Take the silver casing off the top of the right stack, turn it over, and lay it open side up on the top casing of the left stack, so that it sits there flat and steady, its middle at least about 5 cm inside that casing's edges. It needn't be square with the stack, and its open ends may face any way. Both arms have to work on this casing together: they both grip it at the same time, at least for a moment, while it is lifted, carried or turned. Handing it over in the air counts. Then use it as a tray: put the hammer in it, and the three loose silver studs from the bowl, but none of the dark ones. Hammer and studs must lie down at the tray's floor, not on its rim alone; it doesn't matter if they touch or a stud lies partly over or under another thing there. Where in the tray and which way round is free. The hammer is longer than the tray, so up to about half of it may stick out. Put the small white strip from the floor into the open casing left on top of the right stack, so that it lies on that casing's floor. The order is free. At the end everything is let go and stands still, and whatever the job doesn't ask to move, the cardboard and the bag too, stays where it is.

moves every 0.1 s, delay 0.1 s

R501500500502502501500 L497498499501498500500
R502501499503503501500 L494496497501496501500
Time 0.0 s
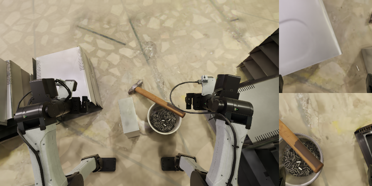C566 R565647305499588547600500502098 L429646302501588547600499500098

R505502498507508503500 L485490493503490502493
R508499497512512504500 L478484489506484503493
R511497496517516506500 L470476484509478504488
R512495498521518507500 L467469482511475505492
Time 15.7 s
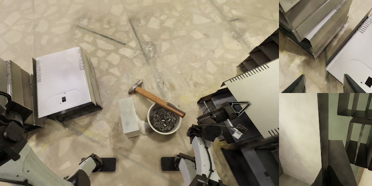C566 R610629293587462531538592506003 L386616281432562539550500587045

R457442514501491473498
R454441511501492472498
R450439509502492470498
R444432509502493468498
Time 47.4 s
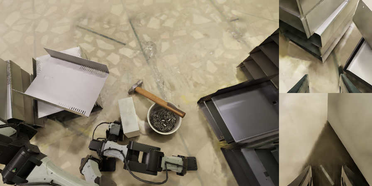C566 R467719290518556581598498480037 L377636270429554545555502583037

hold
hold
R500501500499500500495
R500501500499500500495
R500501500499500500495
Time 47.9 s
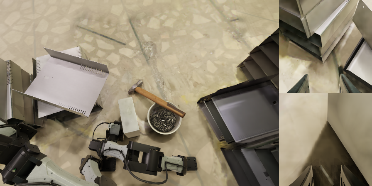C566 R467719290518556581598497480033 L377636270429554545555502583037

R500501500499500500495
R500501500499500500495
R500501499499500500495
R500501499499500500495
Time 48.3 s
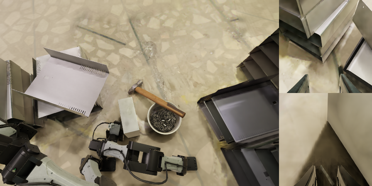C566 R467719290518556581598497480027 L377636270429554545555502583037

R500501499499500500495
R500501499499500500495
R500501499499500500495
R500500499500500500495
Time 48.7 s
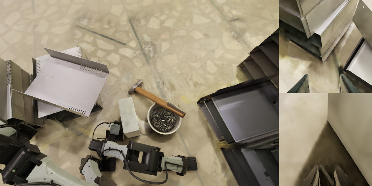C566 R467719290518556581598498480019 L377636270429554545555502583037

R500500499500500500495
R500500500500500500495
R500500500500500500495
R500500500500500500495
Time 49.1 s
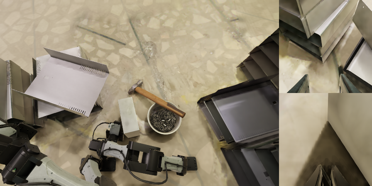C566 R467719290518556581598498480012 L377636270429554545555502583037

R501500500500500500495
R501500500500500500495
hold
hold
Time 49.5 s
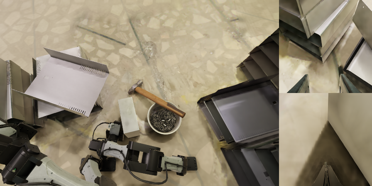C566 R467719290518556581598498480002 L377636270429554545555502583037

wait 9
R499495499
R498489499
R498480499
R497471499
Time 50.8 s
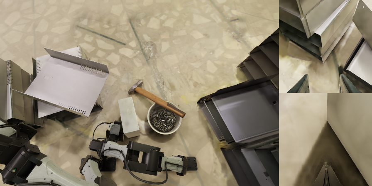C566 R467719290519556581598497480002 L377636270429554545555502583037

R494470500
R491471501501500503500
R492477502502500504500
R493482502502500503500
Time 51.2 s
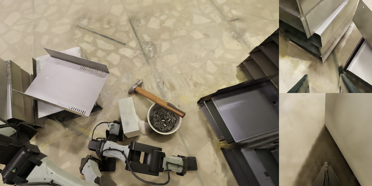C566 R468715289520557579598494480002 L377636270429554545555502583037

R494484502502500504500
R493483502503500504500
R492483502503500504500
R493484502503500504500
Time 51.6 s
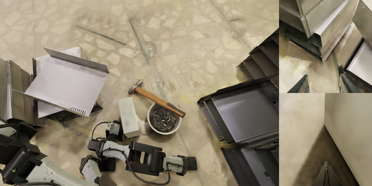C566 R468715289520558579598494480002 L377636270429554545555502583037

R494488502502500503500
R498494501
R499498501
hold
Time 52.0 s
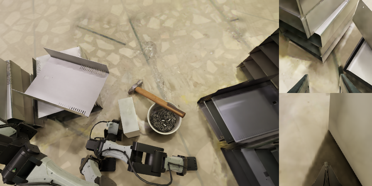C566 R466711289518558580598497480002 L377636270429554545555502583037

hold
R498497503499500500500
R497495506497500500500
R492484512491500500500
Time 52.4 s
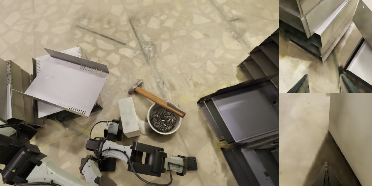C566 R466711290518557580598497480002 L377636270429554545555502583037

R489475516485499500500
R489467515482499501500
R492464510482498500500
R495466503482496499500
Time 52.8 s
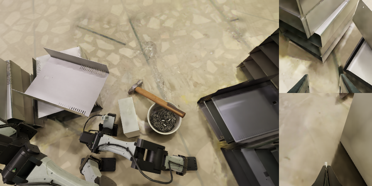C566 R461702294516563576598500479002 L377636270429554545555502583037

R497466496485496499500
R501466491488496499500
R503464490491496500500
R504473491492497500500
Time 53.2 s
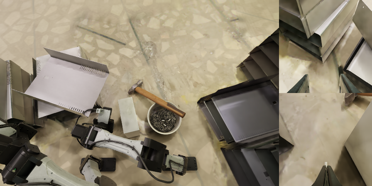C566 R457688296512571569598501482002 L377636270429554545555502583037

R506472490495498501500
R508470488496498502500
R510465486497498503500
R507470487498498503500
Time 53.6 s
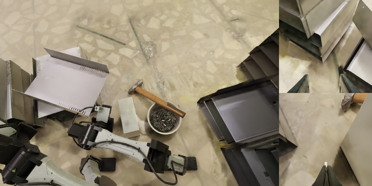C566 R459676294511572568599501483002 L377636270429554545555502583037

R511470486499498504500 L502500501
R516472486499499504500 L504499503
R521469486500500505500 L506499505
R517478489500500504500 L505499503
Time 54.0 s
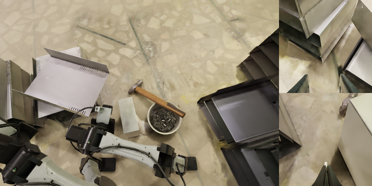C566 R462664290506572569599506486002 L377636271430554546556502583037

R522482491500501503500 L510497506500500499500
R527486492500501502500 L515496509500499498500
R528488493501501501500 L517495511
R533486494501502502500 L521497513499499496500
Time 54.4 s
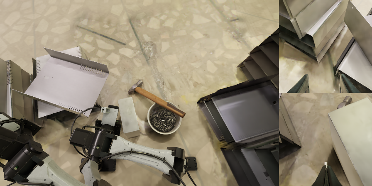C566 R469656287503571570598510486002 L381635275431554548558501581037

R535487496501502503500 L523498515498497495500
R539493498499502502500 L529498520498498495500
R541496500498503502500 L529499519498496495500
R542499503497503502500 L528502516497494495500
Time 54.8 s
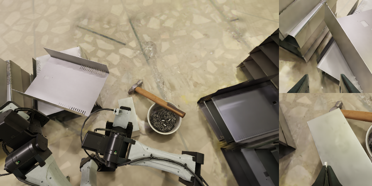C566 R482650285501570571598514485002 L391632284436556553563499577037

R542503504496502501500 L527501515497493495500
R541507504495501500500 L527501515497493495505
R537509503494500500500 L526502514497492495505
R535511503493500501500 L526504514497493496500
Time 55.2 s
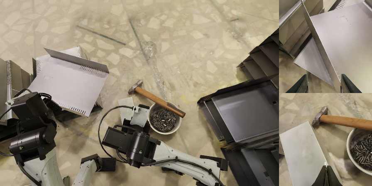C566 R499648286504571571597514480002 L403630294441560554565497576040

R534513504493500501500 L526505514497493496500
R533514504492499501500 L526506515497494496500
R532514504492499501500 L526505516498494496500
R531514505492498501500 L527507516498494496500
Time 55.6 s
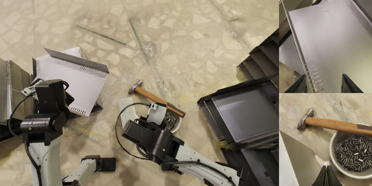C566 R514649287507574567596513475002 L414630303444563554566493575041

R530515505492498501500 L528508516498495496500
R530516506492497501500 L527509516498495496505
R529516506492497501500 L527510517498496496505
R528516507492496501500 L527511517498496496500
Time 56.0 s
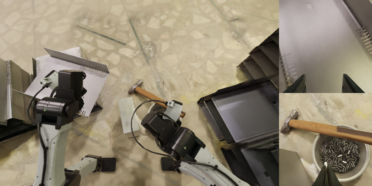C566 R530651289511577563594511469002 L426631312449566555565489575044

R526516507493495502500 L528512518498497496500
R525516508493494502500 L528514518499497496500
R525515509494494502500 L529515519499497497500
R525514511494493503500 L529516519499498496500
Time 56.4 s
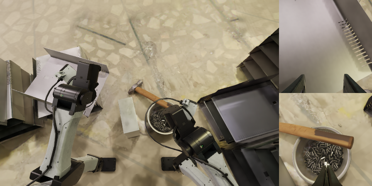C566 R543654289515581557593508464002 L435633319453569555565484574045

R525514512495493503500 L529516520499498496500
R525513513496492503500 L529518519499498496500
R525512514497491503500 L531519520499498495500
R526511515498491503500 L532521521499499494505
